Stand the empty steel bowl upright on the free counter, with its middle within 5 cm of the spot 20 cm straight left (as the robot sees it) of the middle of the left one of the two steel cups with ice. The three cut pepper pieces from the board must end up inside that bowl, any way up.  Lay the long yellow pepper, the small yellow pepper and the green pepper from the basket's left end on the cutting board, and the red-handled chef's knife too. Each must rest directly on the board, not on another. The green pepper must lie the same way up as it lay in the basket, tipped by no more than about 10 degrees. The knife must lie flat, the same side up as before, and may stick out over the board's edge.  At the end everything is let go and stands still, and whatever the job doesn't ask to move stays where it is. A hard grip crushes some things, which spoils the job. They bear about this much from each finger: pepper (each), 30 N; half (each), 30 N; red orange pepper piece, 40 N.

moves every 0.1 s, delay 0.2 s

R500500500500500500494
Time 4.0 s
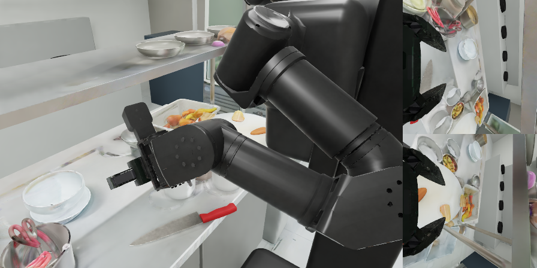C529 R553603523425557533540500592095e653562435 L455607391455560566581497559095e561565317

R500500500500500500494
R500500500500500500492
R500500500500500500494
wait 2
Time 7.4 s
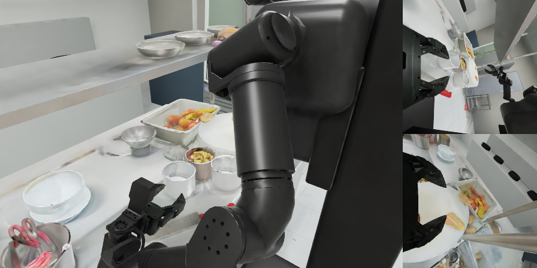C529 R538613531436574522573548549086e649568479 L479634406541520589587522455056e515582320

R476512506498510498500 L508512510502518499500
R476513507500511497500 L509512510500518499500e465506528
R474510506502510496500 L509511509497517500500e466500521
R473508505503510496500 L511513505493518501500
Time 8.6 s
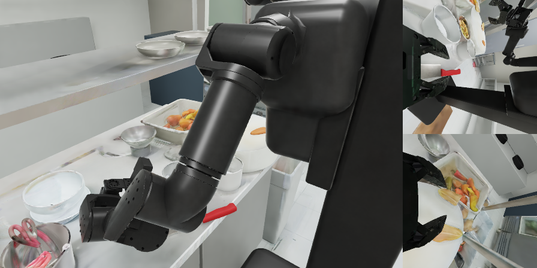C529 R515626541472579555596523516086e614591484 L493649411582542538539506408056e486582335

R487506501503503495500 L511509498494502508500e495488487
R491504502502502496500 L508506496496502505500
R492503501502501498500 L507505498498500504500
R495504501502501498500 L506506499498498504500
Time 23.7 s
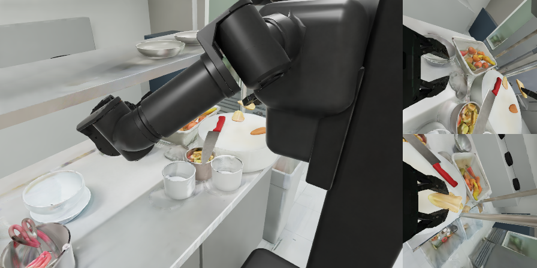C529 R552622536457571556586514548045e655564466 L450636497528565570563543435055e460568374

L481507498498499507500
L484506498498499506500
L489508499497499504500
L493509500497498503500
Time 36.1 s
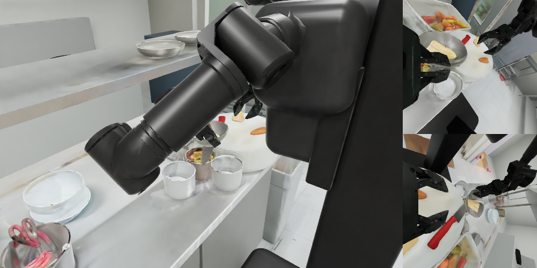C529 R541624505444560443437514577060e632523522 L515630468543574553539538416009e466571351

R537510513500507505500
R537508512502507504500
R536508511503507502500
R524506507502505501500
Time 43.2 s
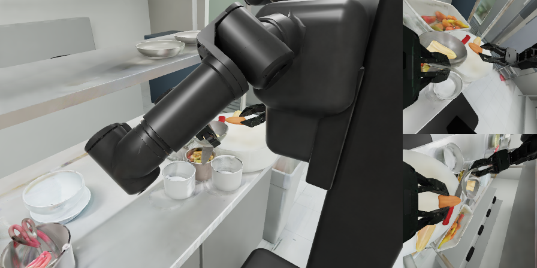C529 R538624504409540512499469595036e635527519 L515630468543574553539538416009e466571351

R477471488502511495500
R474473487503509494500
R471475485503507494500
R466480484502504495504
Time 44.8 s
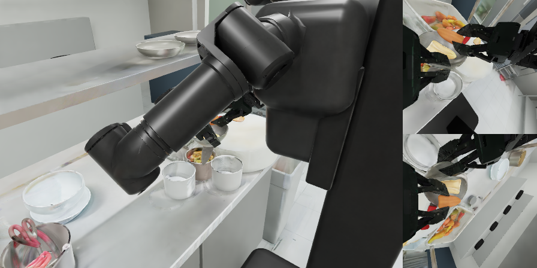C529 R509618491427560534503454589035e622567512 L515630468543574553539538416009e466571351

R499506498
R499506499500500499500
R500506498
R499505498
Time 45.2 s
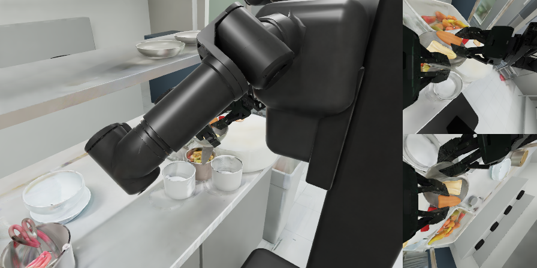C529 R509620490428560534503453588034e621568511 L515630468543574553539538416009e466571351

R500504499
R500502499
Re497499503
hold
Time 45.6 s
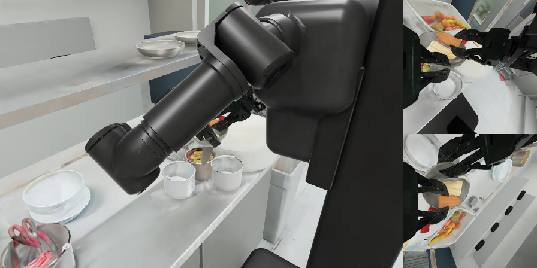C529 R508622490428561534503453588034e621569510 L515630468543574553539538416009e466571351

hold
hold
hold
R500501500500500499518
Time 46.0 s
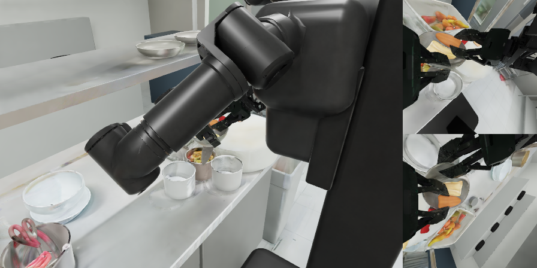C529 R508622490428561534502454589034e621569511 L515630468543574553539538416009e466571351

R500501500500500499518
R499499500500500500514
R500499500500500500506
hold
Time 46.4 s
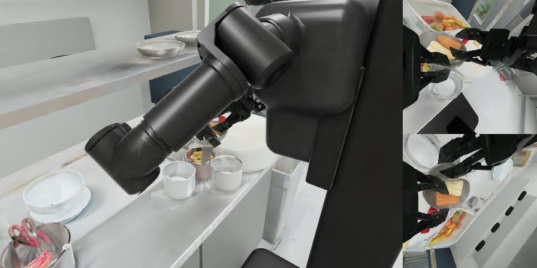C529 R508622490429562534502453588048e620569511 L515630468543574553539538416009e466571351

hold
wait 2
R504491499
R508483498499502501500
R513477502498507502500
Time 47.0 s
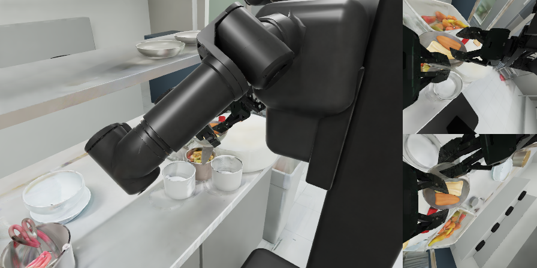C529 R508622490429562534502453588051e620569511 L515630468543574553539538416009e466571351

R518476505497512502500
R517485511496516503500
R514494515495518503500
R513505517495519502500
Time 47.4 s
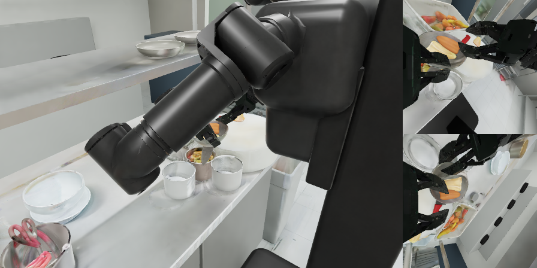C529 R514612492432561541515456589051e623568510 L515630468543574553539538416009e466571351

R511507519495519503500e509516477
R512510519494519502500e511517475
R513511520494520502500
R512512522494519503500
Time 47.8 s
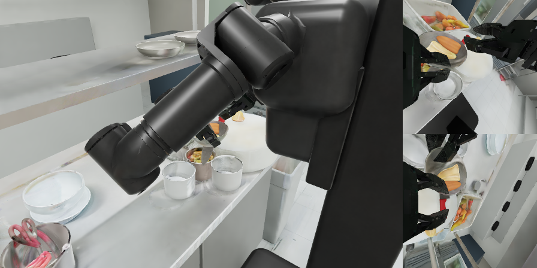C529 R519612500442560555540462584051e626572504 L515630468543574553539538416009e466571351

R513512523494519503500
R515512525494519503500e509513473
R514512525493519503500e508516468
R516513526493519504500
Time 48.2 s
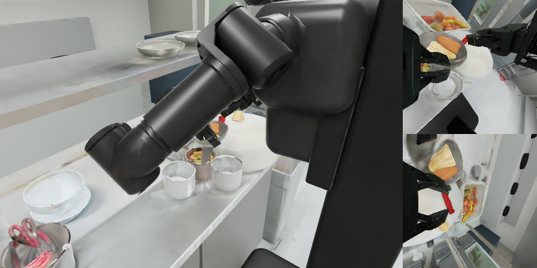C529 R523616509455562564563471572051e629576497 L515630468543574553539538416009e466571351

R516512527493519504500
R518512526493518504500
R517511526494519505500e500515469
R518511525494519505500e497518464
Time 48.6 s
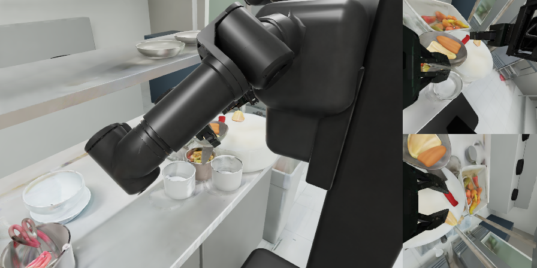C529 R529620520469566568581481556051e631581487 L515630468543574553539538416009e466571351

R518511523493520506500
R518510524495519506500
R518510523495519505500
R512507513497511503500e490512476
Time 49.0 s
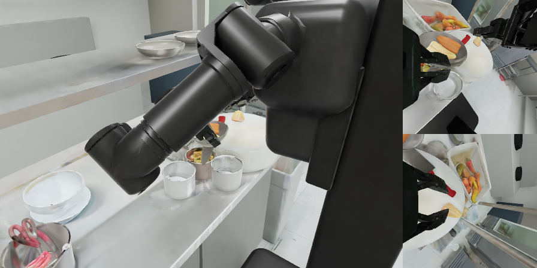C529 R536623531481570569594492533051e630586477 L515630468543574553539538416009e466571351

R508507511498509503500e487513475
R509510511497511503500
R510511513497511503500
R507507510498508502500
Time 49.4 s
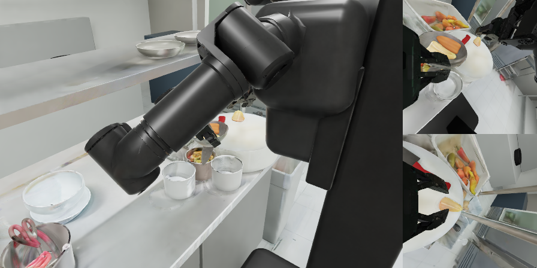C529 R540626537490572569599497517051e627589469 L515630468543574553539538416009e466571351

R504508506498506501500e490506491
R502508504498504500500e490506492
R501508503499503500500
R501507503499503500500
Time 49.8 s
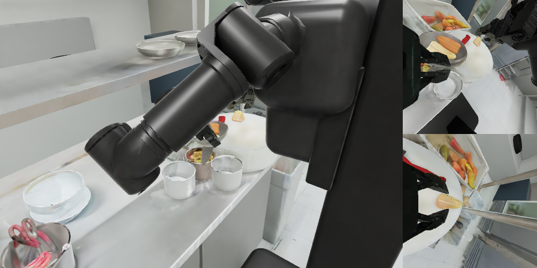C529 R543629541496573568600500506051e623591466 L515630468543574553539538416009e466571351

R501507502
R500506501499502500500
R501506502499502500500
R501506502499502500500
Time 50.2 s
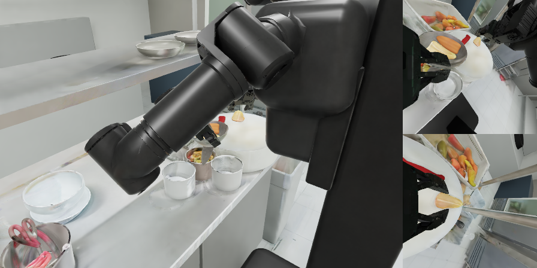C529 R544631542498574567600499503051e621592465 L515630468543574553539538416009e466571351

R500504501
hold
hold
hold
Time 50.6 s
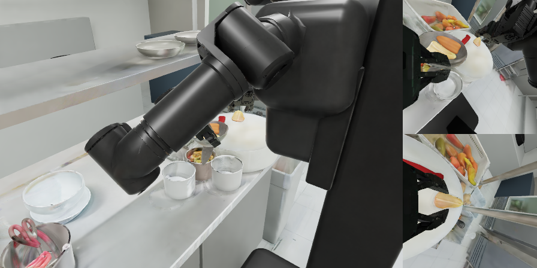C529 R544633543500575567600499501051e620593465 L515630468543574553539538416009e466571351

hold
R500508503497500501520
R499514506495500501520
R501512508496501501516
R500509507498500501507
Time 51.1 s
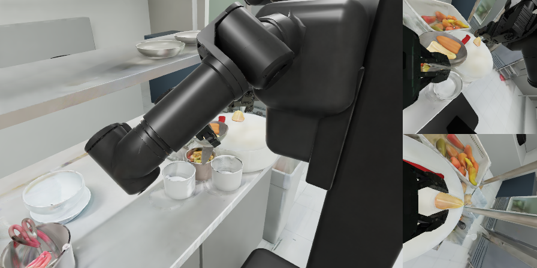C529 R544635543499577564600500501060e620593466 L515630468543574553539538416009e466571351

R501509505
R501508504
R501506503
R500505502499500499500
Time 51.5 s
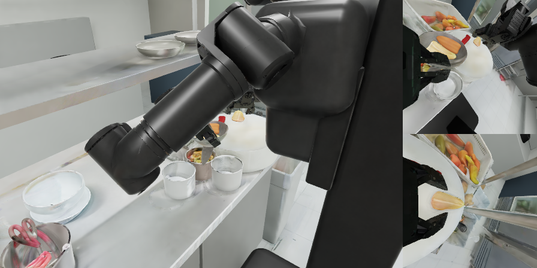C529 R544639545498578562600502501071e619593467 L515630468543574553539538416009e466571351

R500505501e502498507
R500505502e503498507
R500506502
R500504501
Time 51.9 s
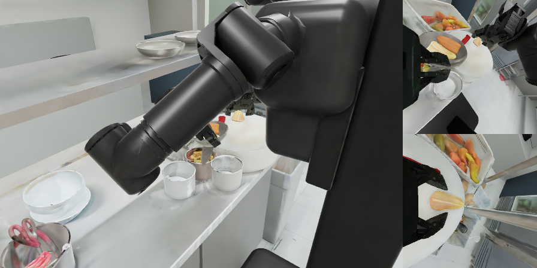C529 R544641546499579561600501500071e619593468 L515630468543574553539538416009e466571351

hold
hold
hold
hold
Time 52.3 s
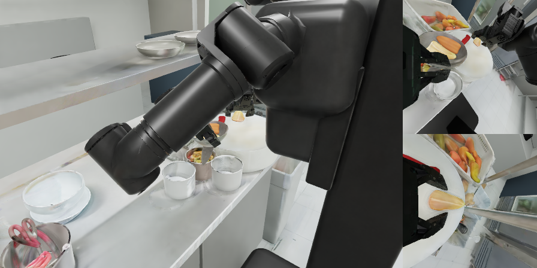C529 R544642547499579561600501501071e620593469 L515630468543574553539538416009e466571351

R500500500500500500494
R500500500500500500494
R500500499500500500487
R500500499500500500487
R500500500500500500487
R500500500500500500487
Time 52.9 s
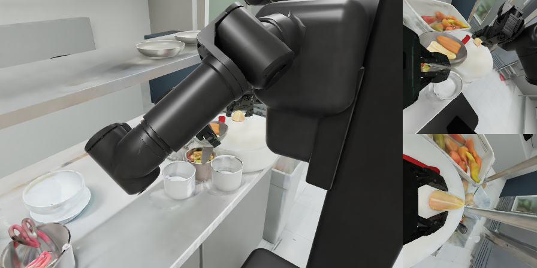C529 R544642547499579561600501501062e620593469 L515630468543574553539538416009e466571351

R500500500500500500487
R500500500500500500487
R500501500500500500487
R500501500500500500487
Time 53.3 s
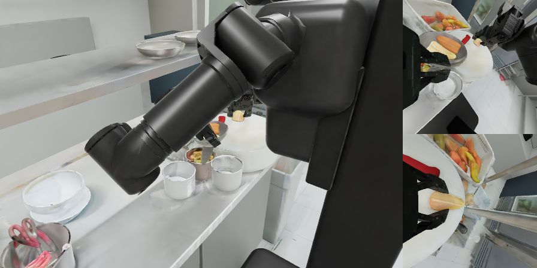C529 R544642547499579561600501501050e620593469 L515630468543574553539538416009e466571351

R500501500499500500494
R500501500499500500494
R500500500500500500494
R500500500500500500504
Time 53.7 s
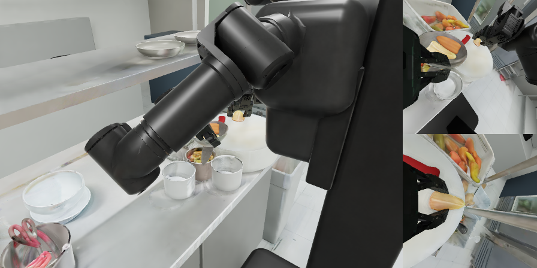C529 R544642547499579561600501501049e620593469 L515630468543574553539538416009e466571351

hold
hold
R500491499
R499482498500499500500
R496471496501495501500
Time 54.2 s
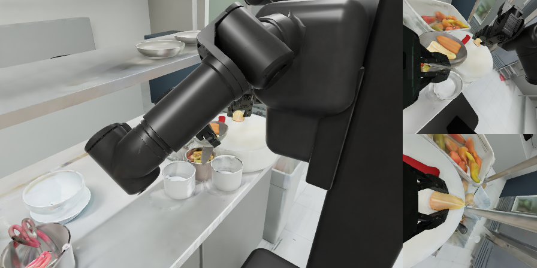C529 R544642547499579561600501501049e620593469 L515630468543574553539538416009e466571351

R493466494501492501500
R491469488502487501500
R487473484502484502500
R487482479501482501500
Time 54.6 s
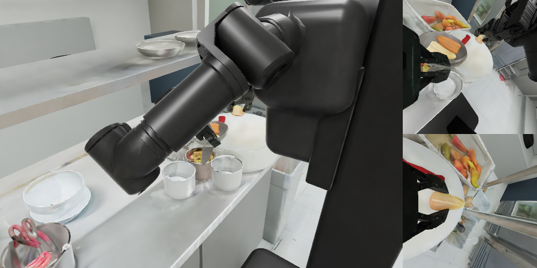C529 R541632543493580560600502510049e622591472 L515630468543574553539538416009e466571351

R486487479501481501500
R486490478500481500500
R487490477500481500500e511491510
R486489477501481501500e509491511
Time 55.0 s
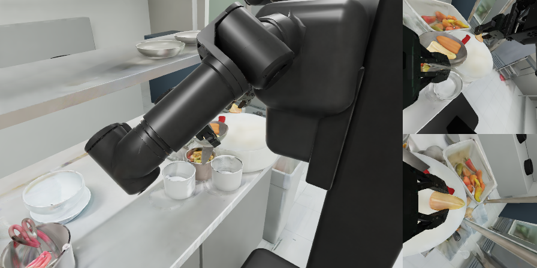C529 R535626534476579556594504535049e628587475 L515630468543574553539538416009e466571351

R486489476500482501500
R486489474500481500500
R485487474500481500500
R485486473500481500500
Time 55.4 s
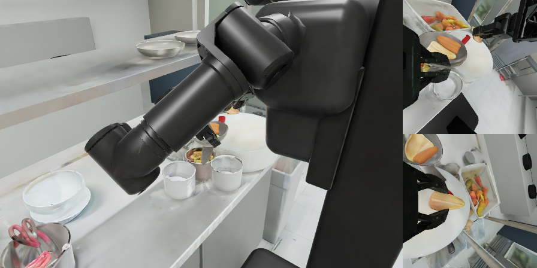C529 R529623523461580546581505559049e632583480 L515630468543574553539538416009e466571351

R484486473500481500500
R484487473499481500500
R484488473499481500500
R485490475500481500500
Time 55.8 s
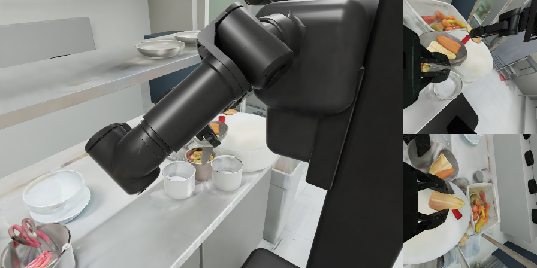C529 R524619512452581534565506576049e632580487 L515630468543574553539538416009e466571351

R485492475500481500500e490488526
R486494476500481501500e488490524
R487495477501480501500
R487497479501481500500
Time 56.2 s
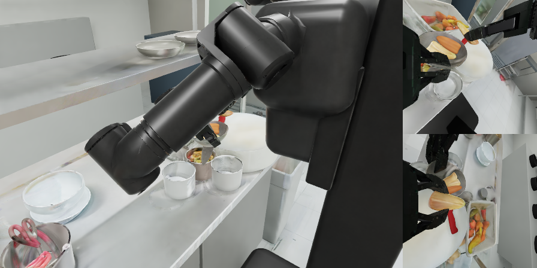C529 R518615499444582516538509592049e627576498 L515630468543574553539538416009e466571351

R486498480500481500500
R485499480500481501500
R485501481500482501500e483489521
R487505481500484501500e487487520
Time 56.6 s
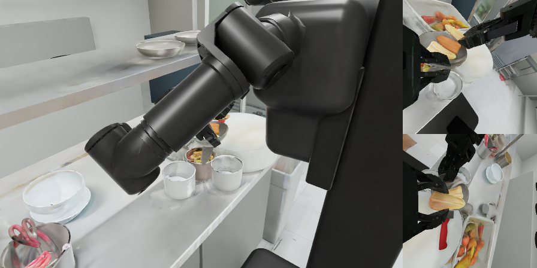C529 R513616489443582498511510599049e621574505 L515630468543574553539538416009e466571351

R492508488502486500500
R493508489501489500500
R493504492500493501500e495490511
R496505495500496501500e501486512
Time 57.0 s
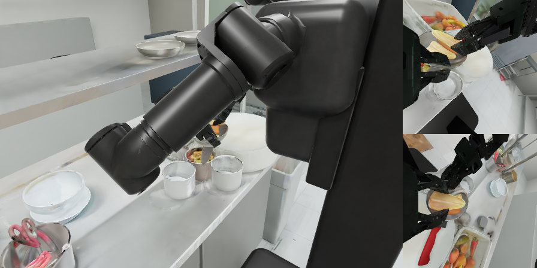C529 R509618482444582486489510599049e616572511 L515630468543574553539538416009e466571351

R500508501
R500507499500498500500
R499505498
R500506499500499499500e500493506
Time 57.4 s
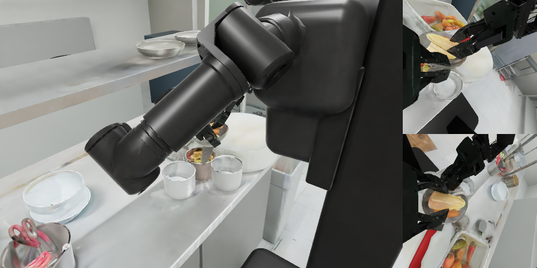C529 R508621480444581483484510598049e615569513 L515630468543574553539538416009e466571351

R500506498e499492507
R499505501501498500500
R499504501
R499502500
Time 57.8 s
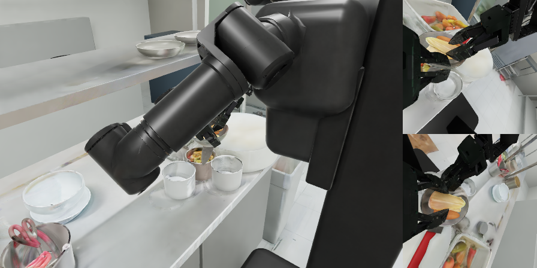C529 R508623479445581481482511598049e615567515 L515630468543574553539538416009e466571351

hold
hold
hold
hold
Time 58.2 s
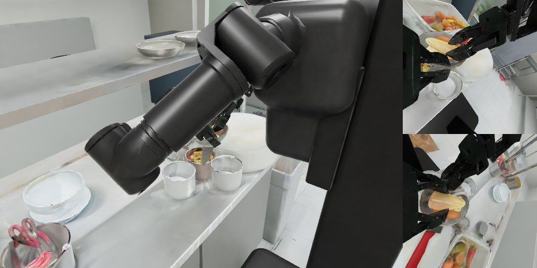C529 R508624479445581481481510598049e615567515 L515630468543574553539538416009e466571351

R500499499500500500515
R500499499500500500515
R500500499500500500512
R500500498499499500506
R501500497
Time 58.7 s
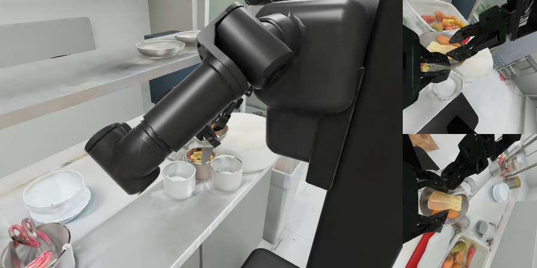C529 R507624480445582482482509598059e615567515 L515630467543574552539538416009e466571351

R501500497
R501500497
R501500497
R503493499
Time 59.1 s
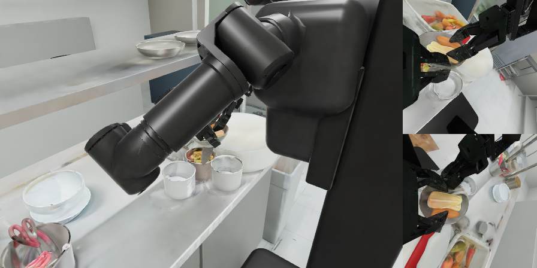C529 R507624480445581481481510598062e615567515 L515630467543574552539537416009e466571351

R505487500500500500500
R506481508502501502500
R505478521505503504500
R504481529507505506500
R503486533508506507500
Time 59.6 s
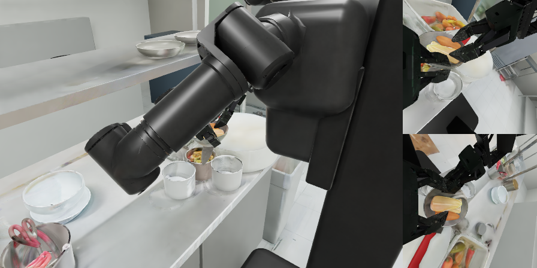C529 R510618479444580480481511597063e618563516 L515630468543573553539538416009e466571351

R503495534509506508500 L498496495
R502500535511505508500 L496491492
R503507532510505507500 L490493482
R501508533510505507500 L486499474501500501492
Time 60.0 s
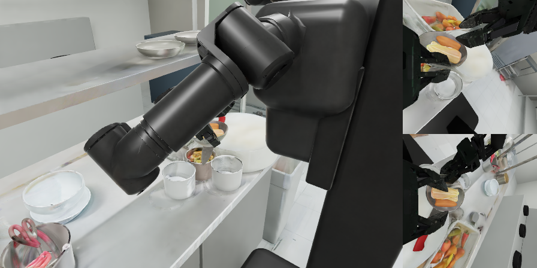C529 R509612490433574492487499599063e628554517 L514629467543574553539538416009e465570349

R501511532509504506500 L482504469
R500512532508504505500 L484504468
R499512533507504505500 L483504469500500501492
R498511533507504505500 L483505469
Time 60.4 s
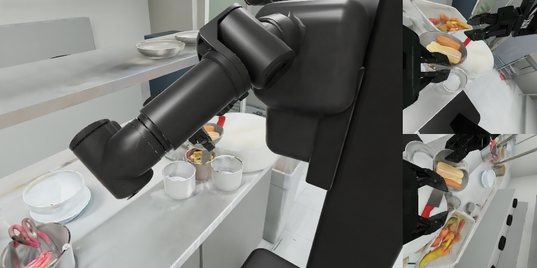C529 R508614501425566504494486599063e635548515 L509628457542573553538539416009e465564339

R498511533507504504500 L483505469
R497511531506504504500 L481506469499500501492
R495511532505503504500 L480507469499501501492
R496511532504503503500 L480506469500501501492
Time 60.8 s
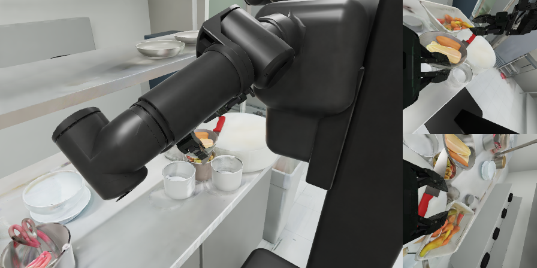C529 R506618512421559513500478598063e637549513 L502629445542573554537540416009e465554329

R495510534503503503500e499516491 L479507470500501501492
R494509533503503503500e498518491 L479507470499502501492e506484485
R494509534502504503500 L478507470499502501492
R494509533502504502500 L479507469499502501492
